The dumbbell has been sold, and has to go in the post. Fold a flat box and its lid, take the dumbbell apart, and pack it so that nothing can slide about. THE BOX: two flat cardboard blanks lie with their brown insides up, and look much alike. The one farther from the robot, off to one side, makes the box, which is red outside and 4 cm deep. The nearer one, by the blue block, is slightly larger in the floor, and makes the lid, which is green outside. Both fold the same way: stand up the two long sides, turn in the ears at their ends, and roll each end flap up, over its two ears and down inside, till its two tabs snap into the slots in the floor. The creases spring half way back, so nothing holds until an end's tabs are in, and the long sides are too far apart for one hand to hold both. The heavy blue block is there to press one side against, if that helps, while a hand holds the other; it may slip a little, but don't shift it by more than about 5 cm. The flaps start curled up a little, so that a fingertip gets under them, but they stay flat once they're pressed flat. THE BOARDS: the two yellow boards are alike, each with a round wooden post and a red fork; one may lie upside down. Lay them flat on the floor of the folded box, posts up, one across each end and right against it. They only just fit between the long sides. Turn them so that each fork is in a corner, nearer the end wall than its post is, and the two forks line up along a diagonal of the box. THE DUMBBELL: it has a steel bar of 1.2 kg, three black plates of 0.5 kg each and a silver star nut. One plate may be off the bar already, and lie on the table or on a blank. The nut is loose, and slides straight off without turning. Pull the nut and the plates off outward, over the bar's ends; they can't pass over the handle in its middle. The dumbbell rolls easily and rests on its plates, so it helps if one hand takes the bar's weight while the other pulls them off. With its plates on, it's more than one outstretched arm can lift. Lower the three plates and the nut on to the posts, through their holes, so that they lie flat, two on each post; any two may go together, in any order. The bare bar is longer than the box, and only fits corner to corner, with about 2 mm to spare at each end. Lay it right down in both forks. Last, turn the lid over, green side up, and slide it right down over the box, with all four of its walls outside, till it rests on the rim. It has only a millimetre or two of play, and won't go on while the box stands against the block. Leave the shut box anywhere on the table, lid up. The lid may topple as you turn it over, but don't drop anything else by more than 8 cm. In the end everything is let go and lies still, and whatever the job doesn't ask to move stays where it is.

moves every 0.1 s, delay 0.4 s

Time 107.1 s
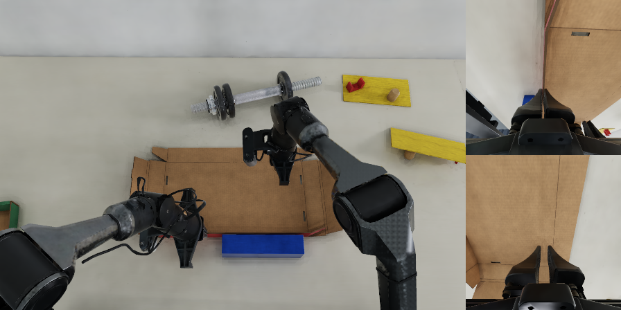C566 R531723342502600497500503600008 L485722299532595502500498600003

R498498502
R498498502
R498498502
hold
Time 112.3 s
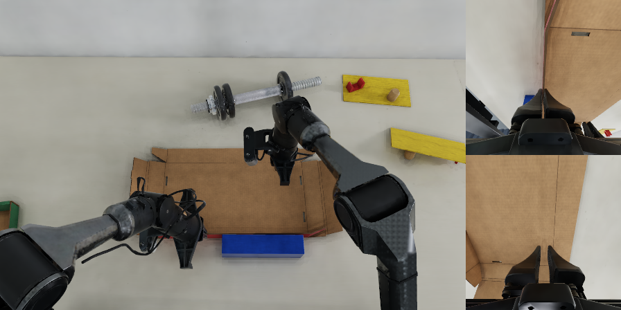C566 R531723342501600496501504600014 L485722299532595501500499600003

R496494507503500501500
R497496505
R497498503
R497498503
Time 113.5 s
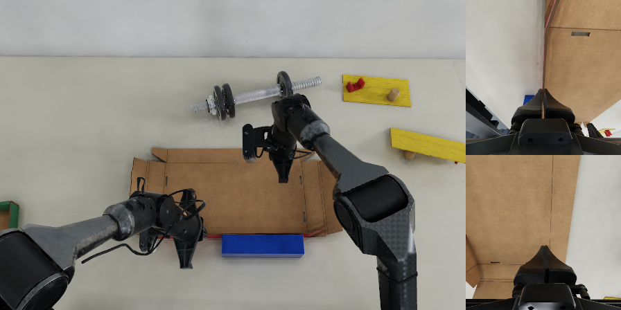C566 R530722343500600498501502600000 L485722299532595501500499600003

R506492502499510503514
R512483504499519506507
R521484507497533510506
R529488510496543513500
R533495509493548515507
R534499507492549516506
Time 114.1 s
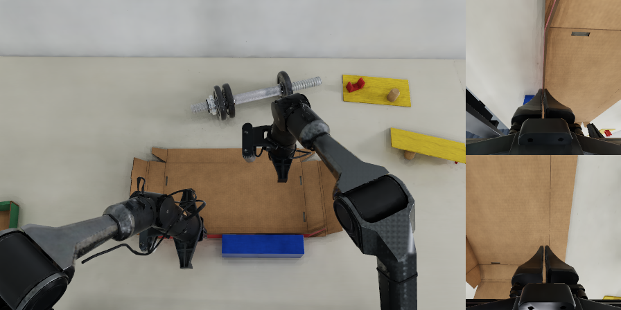C566 R530721344499600499505501600006 L485722299532595501500499600003

R532499508492549516509
R531498509492549516506
R529500510491549516509
R529502510490549516507
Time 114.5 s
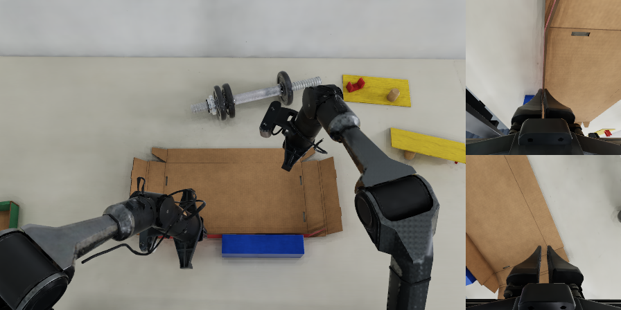C566 R538716347486599499548508587013 L485722299532595501500499600003

R527509511488549516509
R525514511487548517506
R517513507491533512500
R509512502494517507500
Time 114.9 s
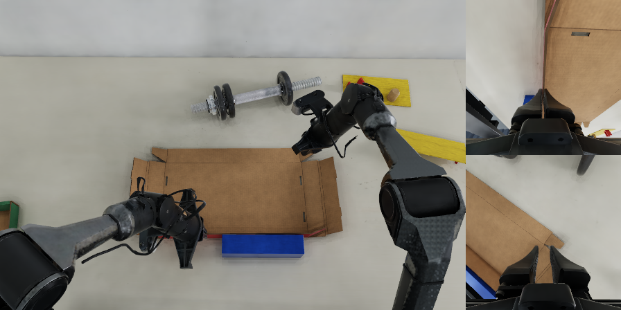C566 R548716350471596503584524548024 L485722299532595501500499600003

R503509498496506503500
R501507497497502501500
R501507497498502501500
R501507497
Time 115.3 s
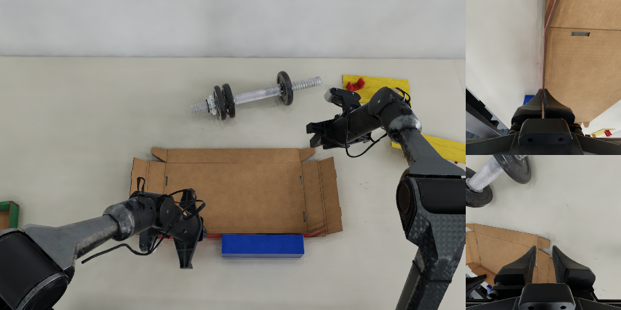C566 R555718354460591510592540504031 L485722299532595501500499600003

R501506498
R502504499
R502502500
hold
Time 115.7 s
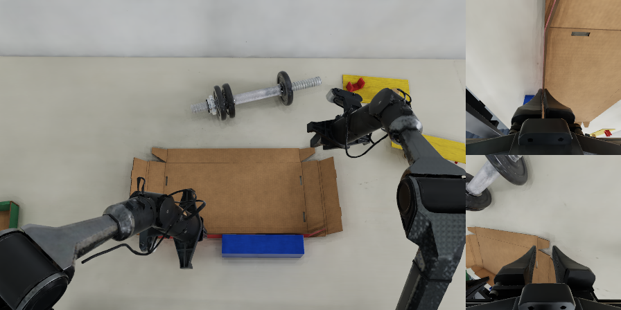C566 R555718354459591510591541501031 L485722299532595501500499600003

hold
hold
hold
R498509500
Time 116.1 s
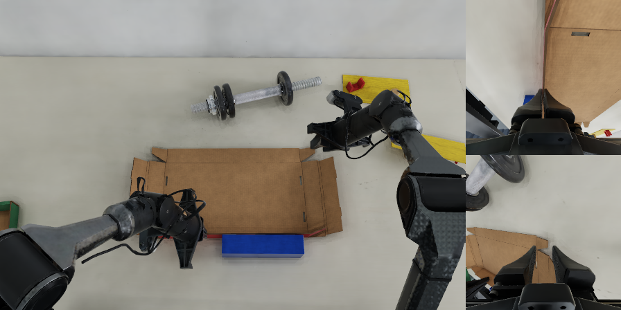C566 R556719354459591510591541499031 L485722299532595501500499600003

R496519500500499501500
R494522499
R493519499
R493510500
R494503501
R490498500
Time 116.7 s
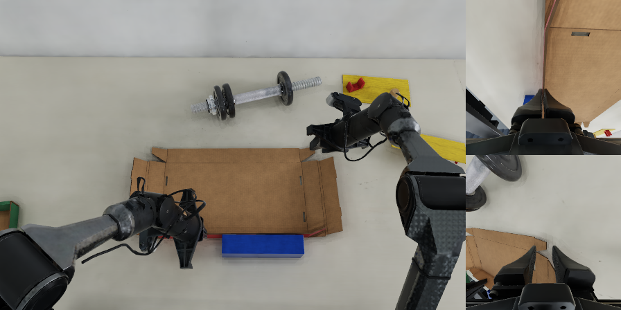C566 R556723354459590510591542499031 L485722299532595501500499600003

R485496499
R482492499500498499488
R483487499500499499488
R484486500501500494490
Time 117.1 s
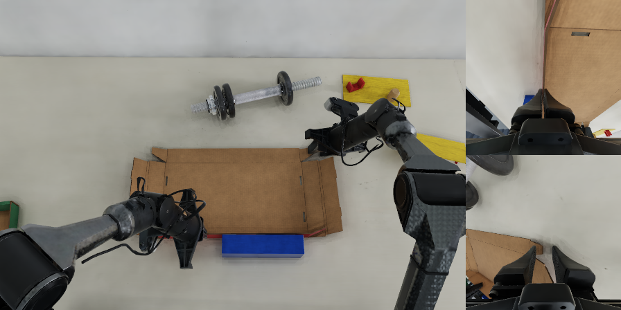C566 R555727353458590510591542498031 L485722299532595501500499600003

R486486502502500490500
R486488502502499485500
R488491503503499482500
R491492504503500480500
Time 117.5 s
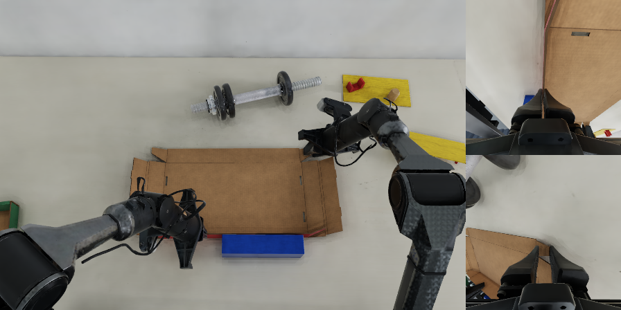C566 R551726353459591508591541499019 L485722299532595501500499600003

R492492505503500480500
R493492506503500479500
R494493505503500479500
R496495502502500485500
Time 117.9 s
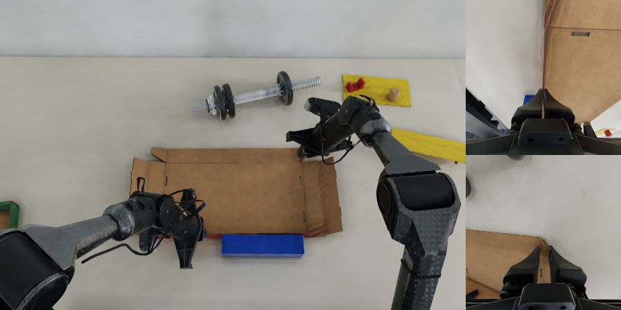C566 R548726352474596507596527499017 L485722299532595501500499600003

R499497499500500492500
R501498499500500496484
R505498500500500498484
R504498500
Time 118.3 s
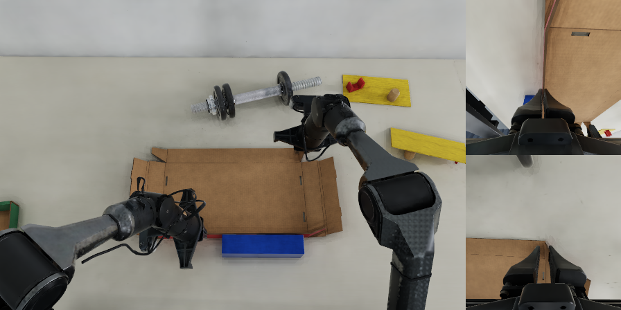C566 R545725354495599510600505500017 L485722299532595501500499600003

R502499499
hold
hold
hold
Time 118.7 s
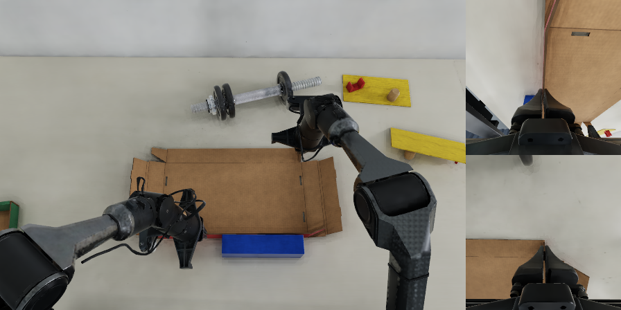C566 R546724353499599510600501500003 L485722298532595501500499600003

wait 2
R501498499502500499498
R501498499504500499498
R500497498506500499498
R499497499508499500498
R499497499509499500498
R499496499509499500498
R499496498509499500498
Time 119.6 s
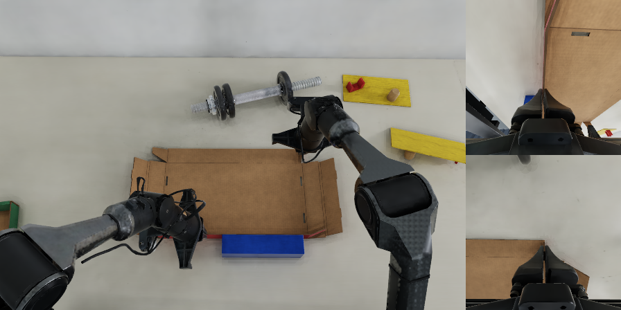C566 R546724353500599511600500499003 L485722298532595501501499600003

R499496498509499500498
R499496498509499500498
R498496498509499499498
R499496498509499499498
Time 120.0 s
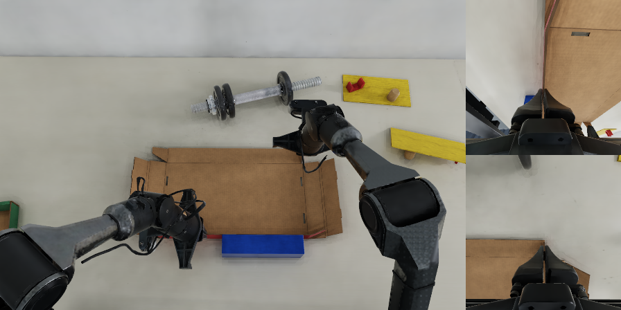C566 R546724352500598520600500499003 L485722298532595501501499600003

R499497497509499500498
R499497497509499500498
R499497497509499500498
R499496496509499500498
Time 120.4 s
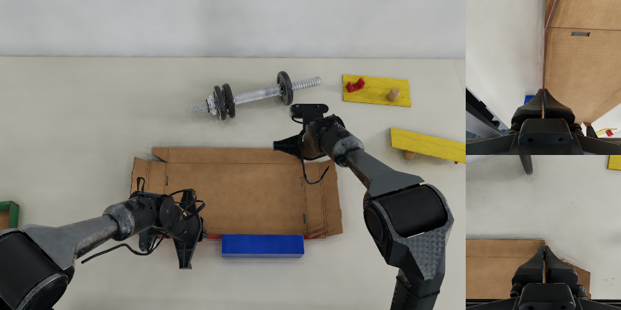C566 R546723351500596529600500499003 L485722298532595501501499600003

R500497496509499500498
R500497496509499500498
R500497495509499499498
R500497495509499499498
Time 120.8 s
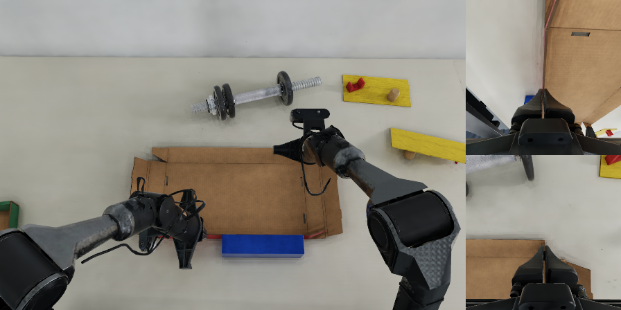C566 R546723351500592539600500499003 L485722298532595501501499600003

R500497494509499499498
R500498494509499500498
R500498495508499500498
R499498494507500499498
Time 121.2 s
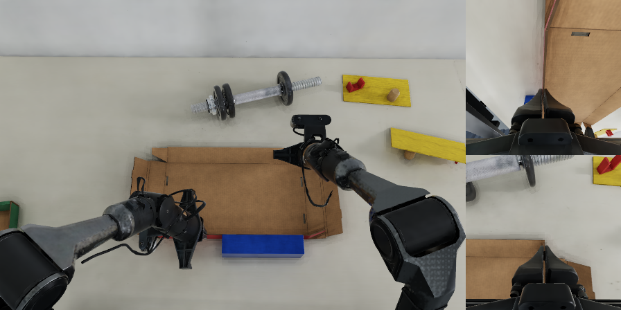C566 R546722350500588548600500499003 L485722298532595501501499600003

R499498493507501498498
R501498490506503495498
R502499488505505494498
R502501488503505494498
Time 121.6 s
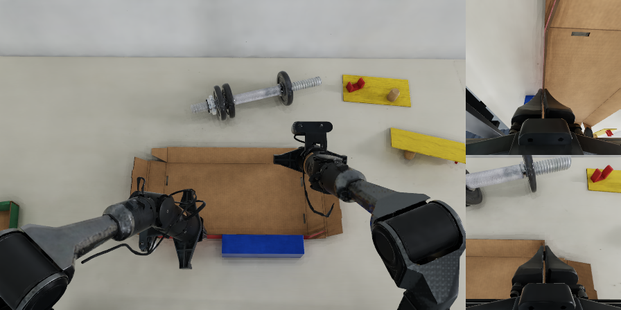C566 R546721349500582557600501499003 L485722298532595501501499600003

R502504487502506494498
R503507485502508494498
R503508485501507495498
R503510484500509494498
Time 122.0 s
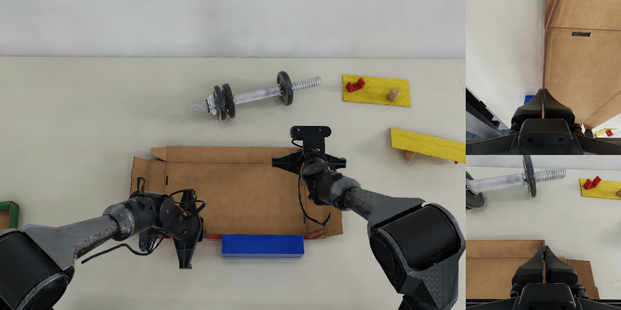C566 R546720349505578563600496496003 L485722298532595501501499600003

R504512485498507496498
R504513486497506497498
R503514488496504499498
R502513489496503500498
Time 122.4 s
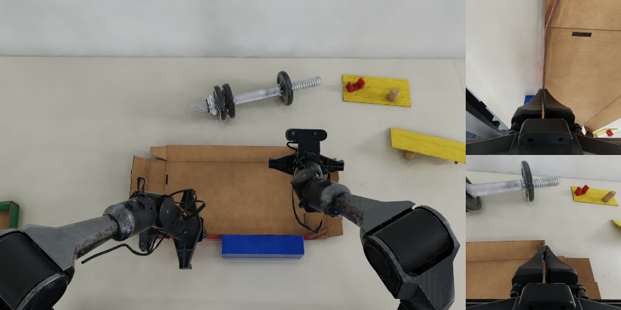C566 R546718348514573567599490491003 L485722298532595501501498600003

R502513489496503500498
R502513489496502500498
R502511490497502500498
R500508492497501501498
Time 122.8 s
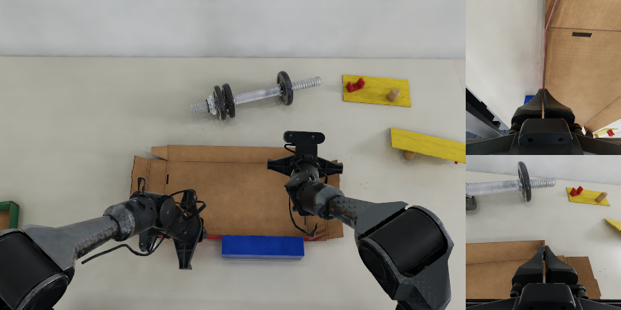C566 R546718347518572567598487487003 L485722298532595501502498600003

R500507493
R500506494
R499506495
R499505495
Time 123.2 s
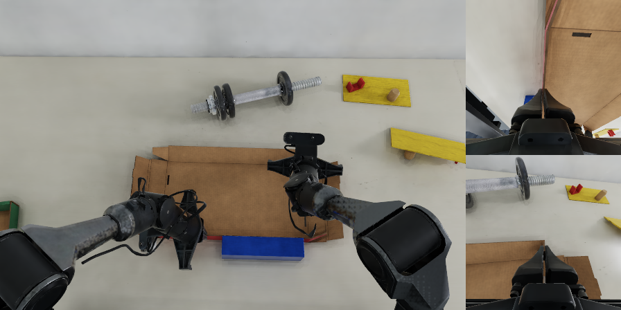C566 R547719346520572566598486486003 L485722298532595501502499600003

R499505496
R498504497
R498503497
R498502498
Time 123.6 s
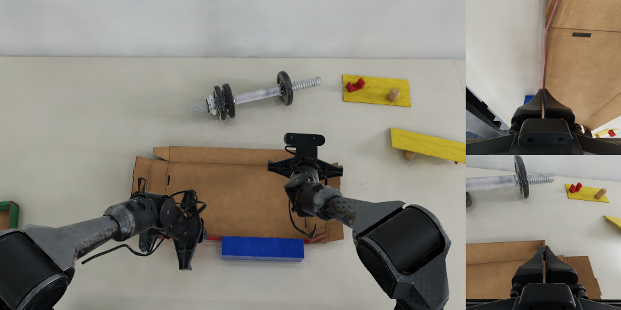C566 R547719346520573566598486485003 L485722298532595500503499600003

R498502498
R497502499
R497501499
R498501499
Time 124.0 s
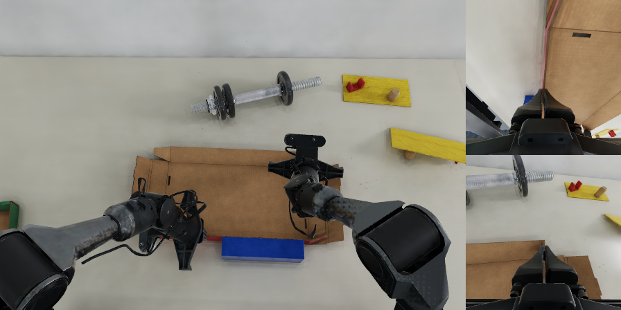C566 R548720345520573565598486485003 L485722298532595500503499600003

R498501499
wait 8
R499500496496498503507
R499501493493496506500
R499501493493496506500
R499499495494495506500
R500499495494495505500
R500499496494495505500
R501500495494495505500
